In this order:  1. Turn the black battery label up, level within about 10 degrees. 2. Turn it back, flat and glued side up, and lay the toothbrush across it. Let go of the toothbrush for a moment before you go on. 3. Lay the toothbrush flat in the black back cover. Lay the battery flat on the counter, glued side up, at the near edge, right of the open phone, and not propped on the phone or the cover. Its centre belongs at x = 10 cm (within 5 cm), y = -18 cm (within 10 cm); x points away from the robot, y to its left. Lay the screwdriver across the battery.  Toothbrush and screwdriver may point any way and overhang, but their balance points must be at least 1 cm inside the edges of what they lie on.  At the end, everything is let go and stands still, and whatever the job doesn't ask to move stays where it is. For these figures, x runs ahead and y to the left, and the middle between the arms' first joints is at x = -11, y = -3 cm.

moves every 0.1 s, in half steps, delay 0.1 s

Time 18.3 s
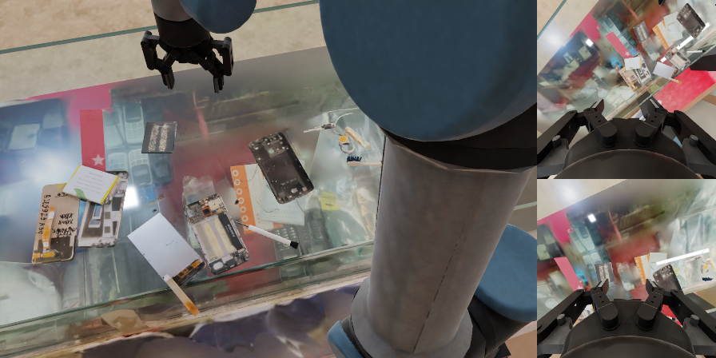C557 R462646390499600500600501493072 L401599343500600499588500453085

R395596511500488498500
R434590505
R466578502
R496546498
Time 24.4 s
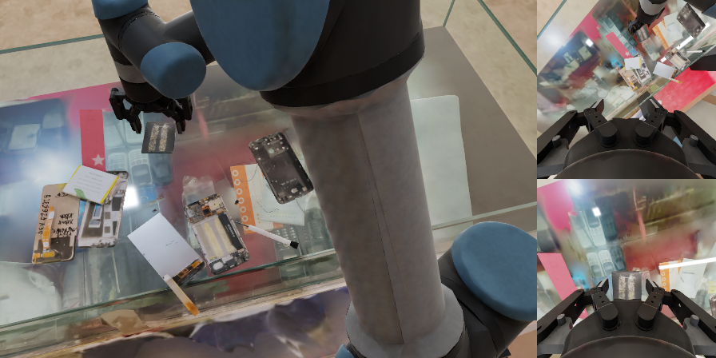C557 R447672390500600500600500500072 L401599343500600499588500453085

R500500500500500500477
R500500500500500500478
R500500500500500500492
R502500500500500500492
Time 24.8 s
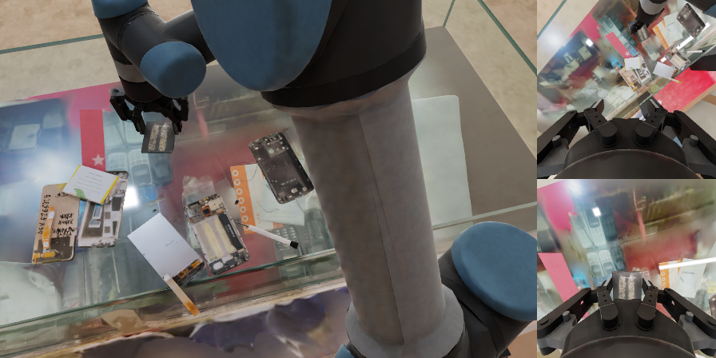C557 R447672390500600500600500500057 L401599343500600499588500453085

R502500500500500500492
hold
hold
hold
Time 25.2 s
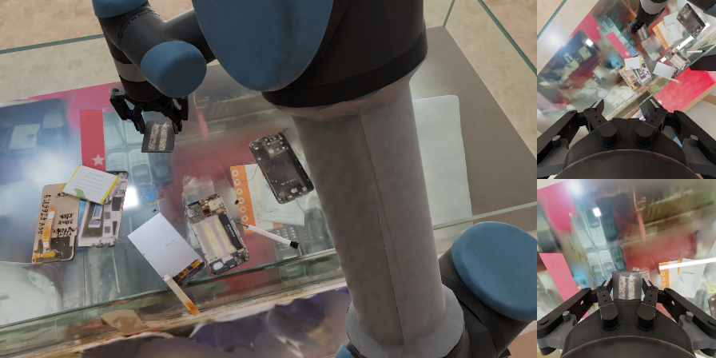C557 R447672390499600500600501500057 L401599343500600499588500453085

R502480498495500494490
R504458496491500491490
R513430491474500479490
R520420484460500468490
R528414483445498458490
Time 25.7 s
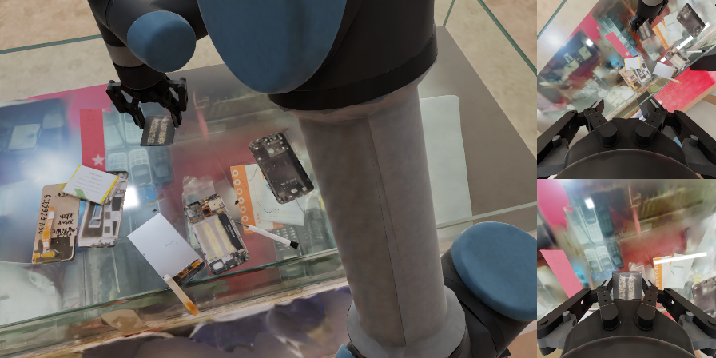C557 R449664389508599490600492500057 L401599343500600499588500453085

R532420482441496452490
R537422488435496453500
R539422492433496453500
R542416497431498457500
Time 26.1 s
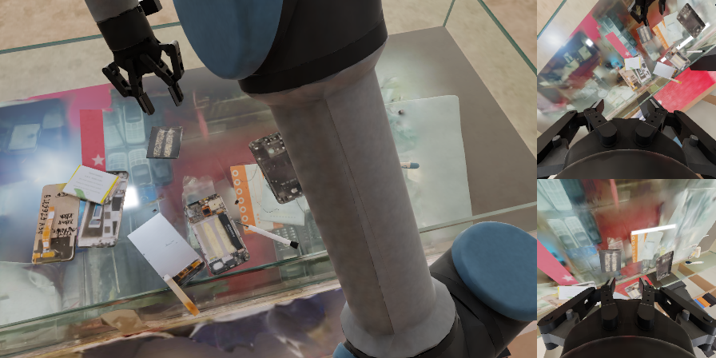C557 R455648385536581454593465511047 L401599343500600499588500453085

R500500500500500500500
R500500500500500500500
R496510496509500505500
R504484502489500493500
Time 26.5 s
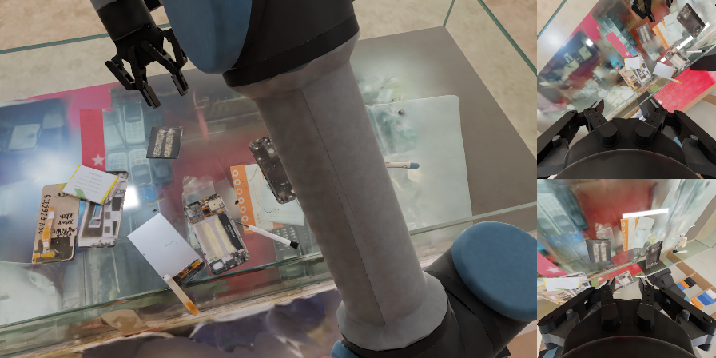C557 R458642385544568442589458518047 L401599343500600499588500453085

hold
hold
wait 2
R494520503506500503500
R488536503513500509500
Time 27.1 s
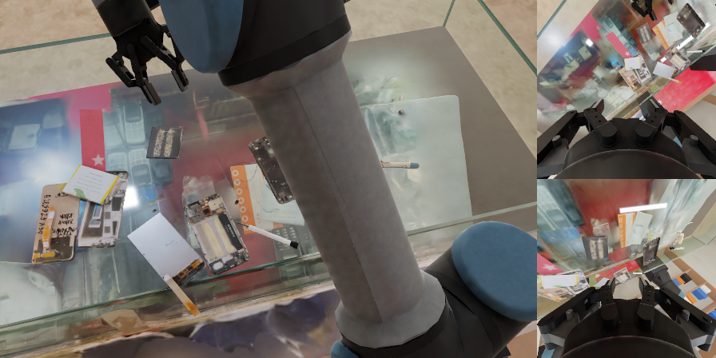C557 R458642385544569442589458518047 L401599343500600499588500453085

R484552504530502521507
R484552502544504532507
R482554502557506540520
R480554504561506544513
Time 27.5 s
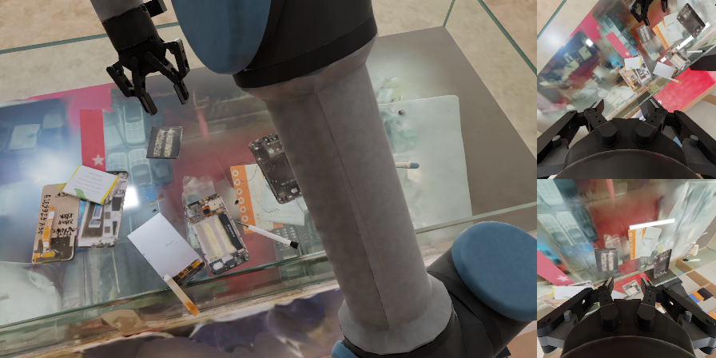C557 R456651386532584457594468508054 L401599343500600499588500453085

R478554504561504544518
R480554504557504540506
R482548502541502530505
R484548502528502521500
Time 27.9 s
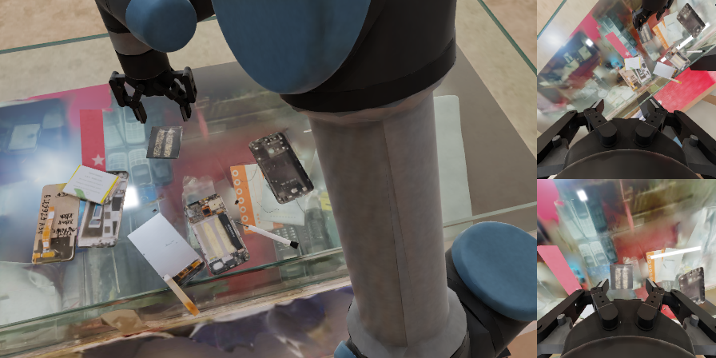C557 R452662387507599491600493498072 L401599343500600499588500453085

R490528499513500509500
R496514498
hold
hold
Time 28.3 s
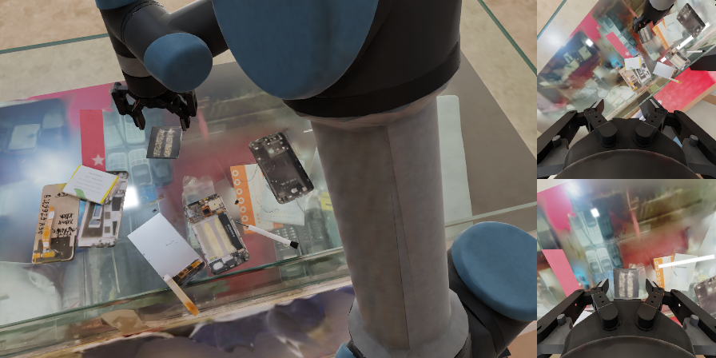C557 R450666387500600500600500497072 L401599343500600499588500453085

hold
R498512498
R498524498
R498530498
R500528498
